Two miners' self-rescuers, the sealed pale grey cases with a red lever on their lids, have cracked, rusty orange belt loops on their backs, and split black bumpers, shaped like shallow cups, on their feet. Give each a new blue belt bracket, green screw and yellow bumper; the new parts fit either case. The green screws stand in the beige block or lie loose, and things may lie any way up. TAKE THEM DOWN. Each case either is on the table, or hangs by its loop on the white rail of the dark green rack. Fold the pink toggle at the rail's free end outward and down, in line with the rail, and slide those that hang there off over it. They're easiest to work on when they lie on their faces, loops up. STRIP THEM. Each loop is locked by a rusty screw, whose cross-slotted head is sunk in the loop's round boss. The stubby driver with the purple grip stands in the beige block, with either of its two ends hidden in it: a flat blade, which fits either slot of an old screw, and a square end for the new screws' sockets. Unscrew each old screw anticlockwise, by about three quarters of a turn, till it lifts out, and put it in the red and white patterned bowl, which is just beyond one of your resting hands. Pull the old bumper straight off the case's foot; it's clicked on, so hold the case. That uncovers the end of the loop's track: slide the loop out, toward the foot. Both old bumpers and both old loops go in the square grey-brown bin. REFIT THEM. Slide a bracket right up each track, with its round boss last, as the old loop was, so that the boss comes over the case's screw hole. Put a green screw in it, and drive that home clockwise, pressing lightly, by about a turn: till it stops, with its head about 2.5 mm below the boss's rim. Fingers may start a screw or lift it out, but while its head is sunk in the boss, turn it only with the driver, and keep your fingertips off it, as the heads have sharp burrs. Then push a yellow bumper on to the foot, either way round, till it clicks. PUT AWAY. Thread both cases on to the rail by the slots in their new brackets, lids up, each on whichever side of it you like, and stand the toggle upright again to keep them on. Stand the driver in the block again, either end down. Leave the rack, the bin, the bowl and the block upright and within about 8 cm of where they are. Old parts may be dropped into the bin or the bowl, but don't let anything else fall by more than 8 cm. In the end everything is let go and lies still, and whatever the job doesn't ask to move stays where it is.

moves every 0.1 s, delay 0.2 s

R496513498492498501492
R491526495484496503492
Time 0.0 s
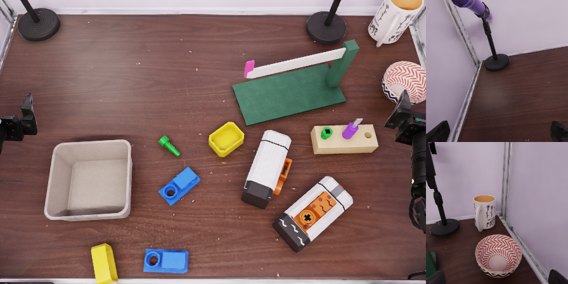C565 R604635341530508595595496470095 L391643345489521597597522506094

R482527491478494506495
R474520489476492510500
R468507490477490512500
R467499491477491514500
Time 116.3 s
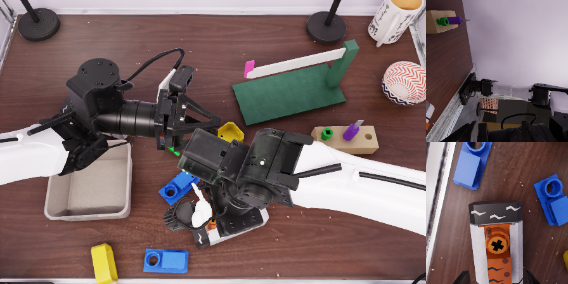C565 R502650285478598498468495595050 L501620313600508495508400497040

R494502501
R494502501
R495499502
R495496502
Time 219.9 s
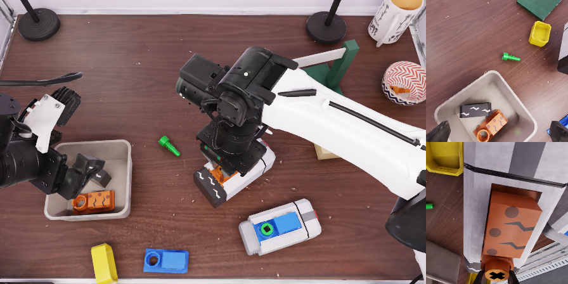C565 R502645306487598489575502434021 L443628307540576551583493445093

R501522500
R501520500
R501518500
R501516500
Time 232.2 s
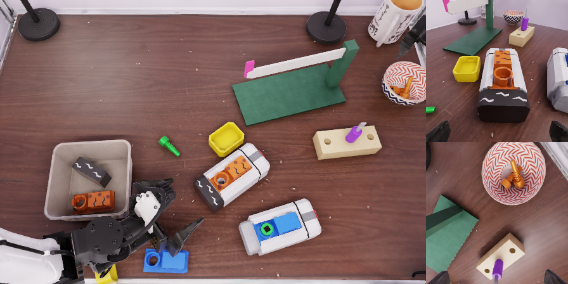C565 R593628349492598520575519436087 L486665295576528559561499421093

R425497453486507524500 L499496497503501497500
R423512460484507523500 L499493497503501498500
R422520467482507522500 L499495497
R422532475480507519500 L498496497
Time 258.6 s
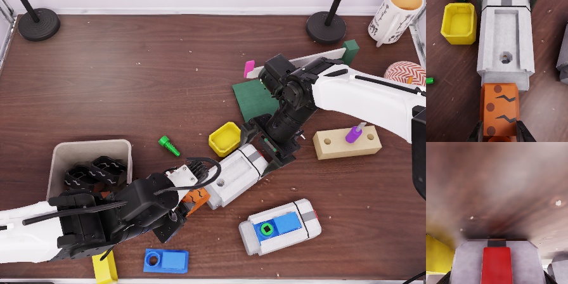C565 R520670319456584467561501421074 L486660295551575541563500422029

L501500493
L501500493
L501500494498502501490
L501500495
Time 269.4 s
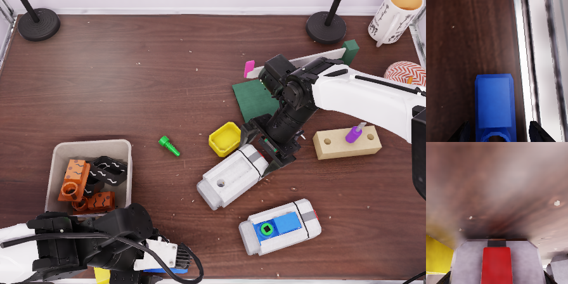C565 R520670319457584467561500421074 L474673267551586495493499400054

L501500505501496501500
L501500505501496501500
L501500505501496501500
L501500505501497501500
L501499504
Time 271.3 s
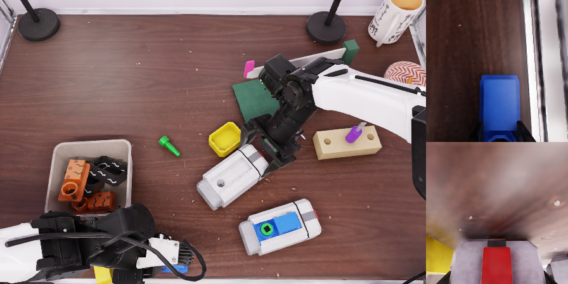C565 R520670319457584467561500421074 L475673268550586498496500400029

L499500500500500500472
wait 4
L494498498499499502490
L489496497498498505490
L487484502497493507490
L488472508497488509490
L501452524498478507490
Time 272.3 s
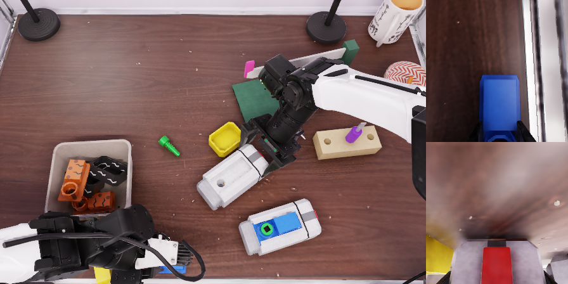C565 R520670319457584467561500421074 L472673268548588497497498400029

L511438538500468504490
L521440550501461501490
L525450558501456498490
L527480557500457498490
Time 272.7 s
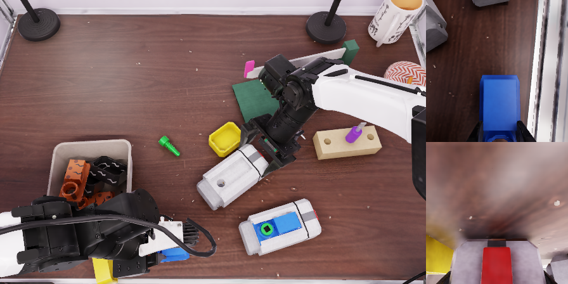C565 R520670319457584467561500421074 L478654276547588508519498402029

L528506555500459499490
L520523540500471500490
L516523529501481499490
L511515520502490497490
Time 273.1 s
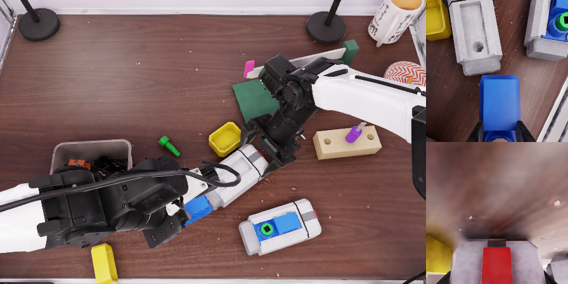C565 R520670319457584467561500421074 L487652289541588523553498415029

L507511516502494497490
L503510513502496498490
L499512511501496500490
L497511509501497501490
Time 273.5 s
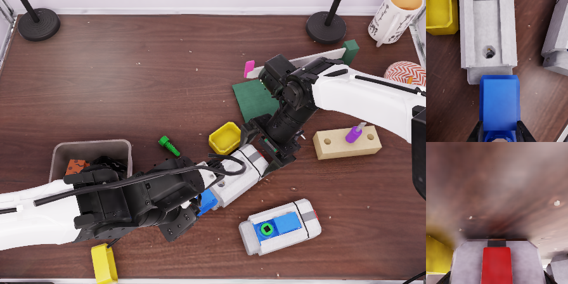C565 R520670319457584467561500421074 L489656292540588526558497419029

L497510508501497501490
L497509508
L497508508
L497508507
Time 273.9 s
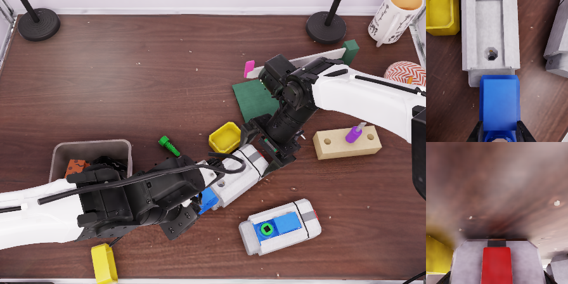C565 R520670319457584467561500421074 L489657292540588526559497419029

L497507507
L498506506
L499504504
L500501502
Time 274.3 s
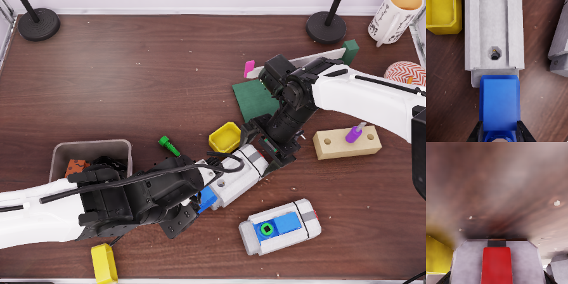C565 R520670319457584467561500421074 L488658293539588527560498420029

hold
hold
hold
hold
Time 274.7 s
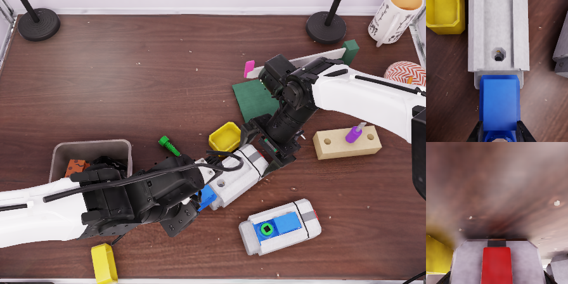C565 R520670319457584467561500421074 L488659294539588528561498420029

L500501500
hold
L501503501
L501504501
L503504502499500501490
L504504503
L506502505
L508501506
L509501506
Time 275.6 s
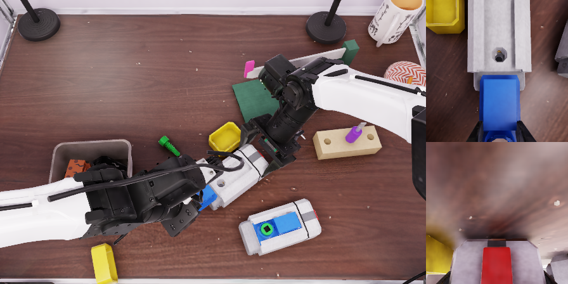C565 R520670319457584467561500421074 L489660295539588528561499421029

L509501506
L508501505499500501490
L507501504
L505501503
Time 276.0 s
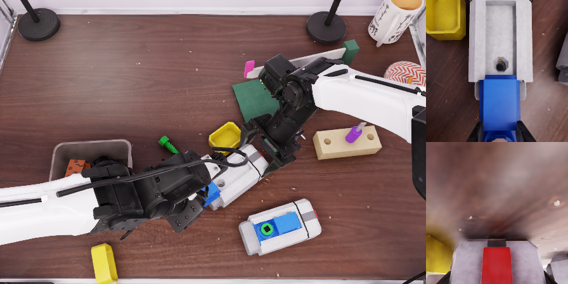C565 R520670319457584467561500421074 L491660297539587529561499421029

L504501502
L503501501
L502501501
hold
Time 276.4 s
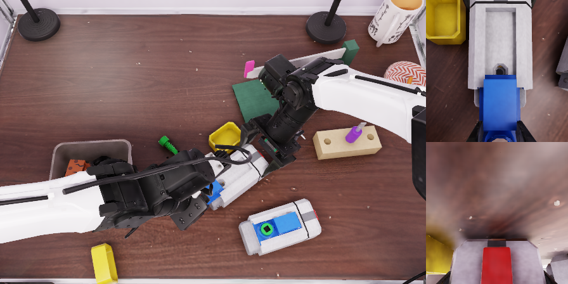C565 R520670319457584467561500421074 L492660297539587529562499421029

hold
hold
hold
L498501499
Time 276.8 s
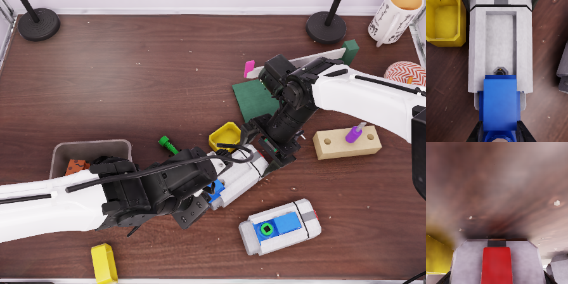C565 R520670319457584467561500421074 L493660298539587529562499421029

L498501499
L498501498
L498501498
L498501499
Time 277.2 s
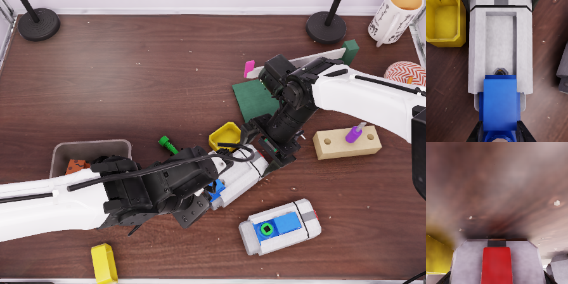C565 R520670319457584467561500421074 L493660298539588529562499421029

L498501499
L498501499
L500501500500500500490
L501500501501500499490
L504500502
L506500504502501498490
L509500506503501498490
L511500507503501497490
L514500510503501497490
L516501511503501498490
L519501514502501498490
L521501515
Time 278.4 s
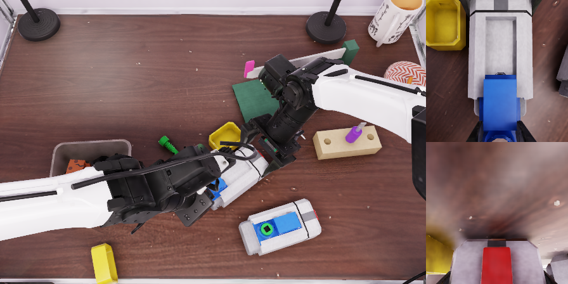C565 R520670319457584467561500421074 L495660300539587529562499421029

L521500515
L521500515
L519500514
L518500513
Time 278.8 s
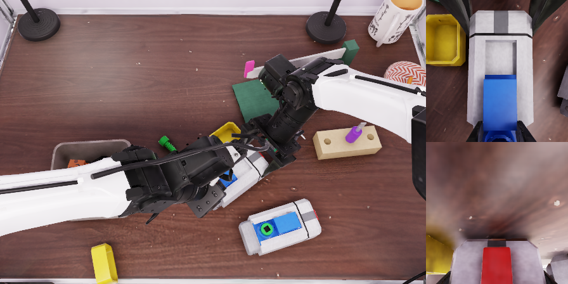C565 R520670319457584467561500421074 L501660304539587530562499422029

L500500500500500500490
L500500500
L494501495
L494501496
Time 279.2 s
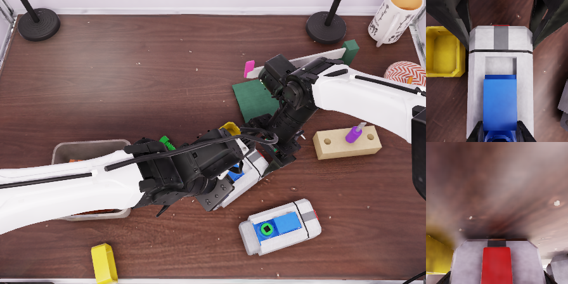C565 R520670319457584467561500421074 L503660306539587530562499422029

L494501496
L498500498501501499490
L503500501502502498490
L505500503
L507501505
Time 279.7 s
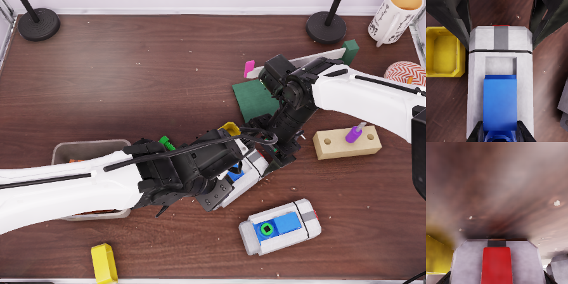C565 R520670319457584467561500421074 L503660306540587530562499422029

L509501506
L511500508
L512500509
L512500509
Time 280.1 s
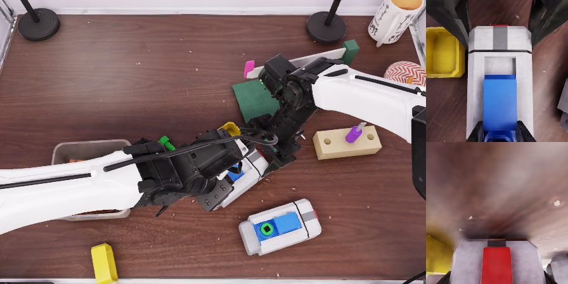C565 R520670319457584467561500421074 L503660306539587530561499421029

L510500507
L509500506
L508500505
L508500505
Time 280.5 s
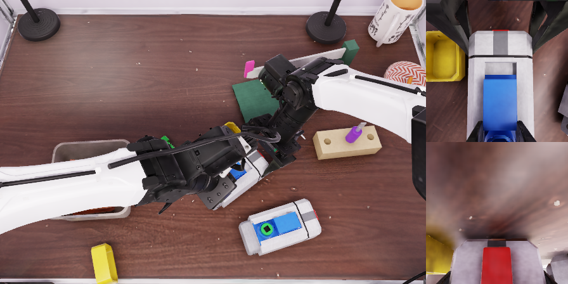C565 R520670319457584467561500421074 L504660307539587530561499421029

L508500505
L507500504
L505500503
L504500502
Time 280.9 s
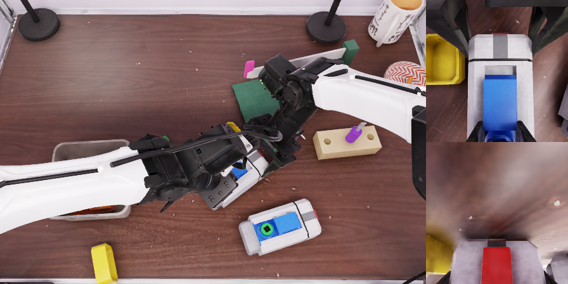C565 R520670319457584467561500421074 L505660308540587530561499421029

L503500501
hold
hold
hold
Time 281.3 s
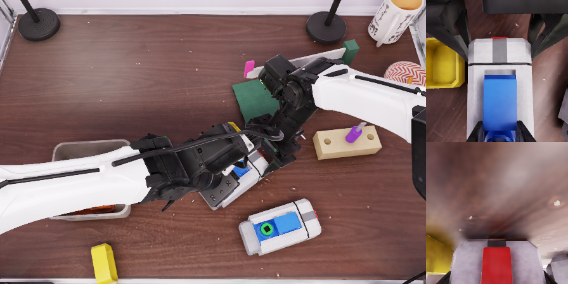C565 R520670319457584467561500421074 L506660308541586530561499420029

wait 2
L502500501
L502501501
L504501503
L507501504
L507501505
L506500505
L503500503
L503500503
L503500502
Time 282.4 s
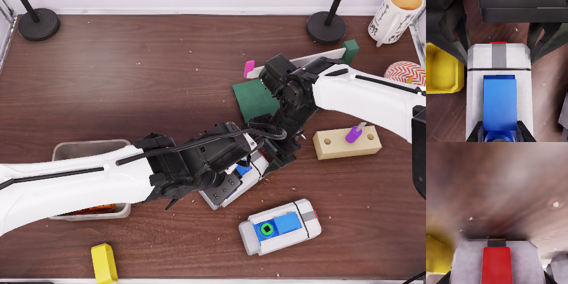C565 R520670320457584467561500421074 L507660309541586531561499421029

L502500502
L502500502
L502500502
L502500502
L502500502
L502500502
L502500502
L502501502
L502500502
L502500502
R499500500501500500514 L502500502500499500522
R500500500500500500513 L502500502500499500522
R500500499500500500512 L501501502500499501521
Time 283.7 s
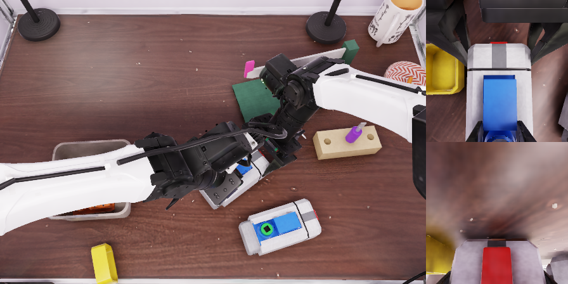C565 R520670320457584467561500421074 L507660309541586531561499421030

R501499497 L498496500
R505494496498499499500 L493493494498500503500
R509490496497499499500 L489489490498500504500
R515480499497498498500 L483480485497500504500
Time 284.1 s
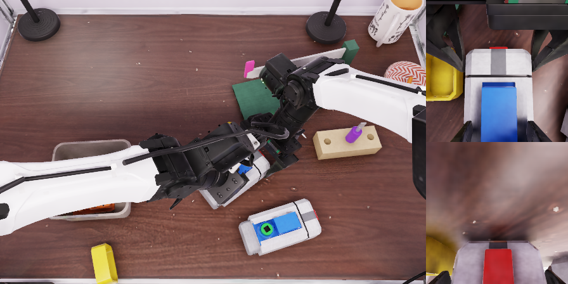C565 R520671320457585468561501421086 L509662310542585532561500421050

R519470503498498498500 L476471482496499504500
R527463512503496498500 L466463480492494505500
R536462517507495496500 L460455479488489504500
R558464520516490491500 L453451488479476504500
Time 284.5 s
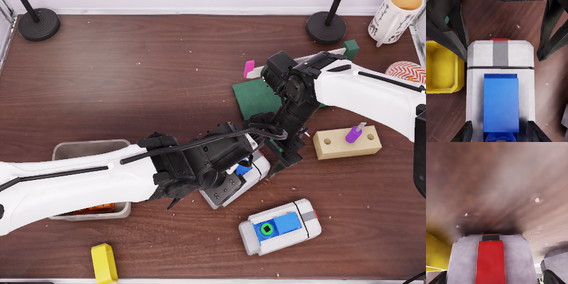C565 R523667321460585466562497422086 L505660308537588530561500421050

R574463522524486486500 L449450496470464504500
R587460520527483481500 L448449510466453503500
R596463515526482477500 L445454514463447504500
R595470511521483475500 L448472513461445504500
